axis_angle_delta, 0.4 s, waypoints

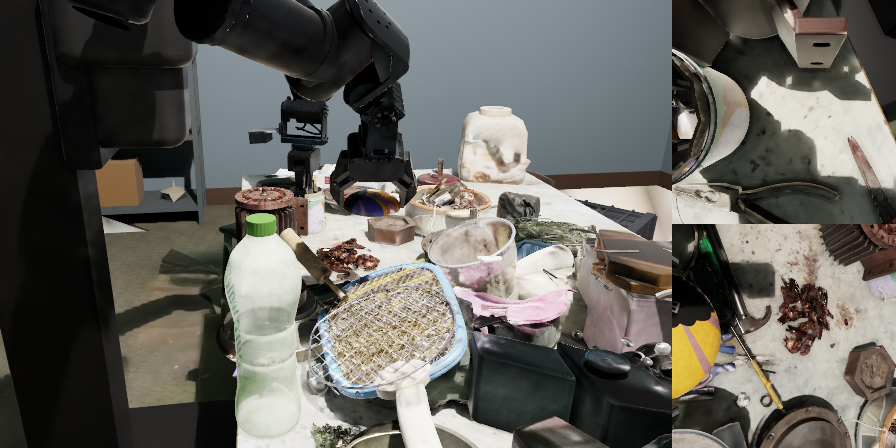R 334 -281 202, 9 50 -86, 98 -17 0, 87. L 281 155 69, -1 0 -100, 42 91 0, 34. Camera 133 -1102 476, 16 92 -34, 99 -17 1

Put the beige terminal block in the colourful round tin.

right position: 0.0 0.0 0.0; rotation: -0.30 0.55 -0.78 0.1; gripper: 4.6
left position: 0.3 0.0 5.7; rotation: -0.23 -0.97 -0.05 0.3; gripper: 3.3
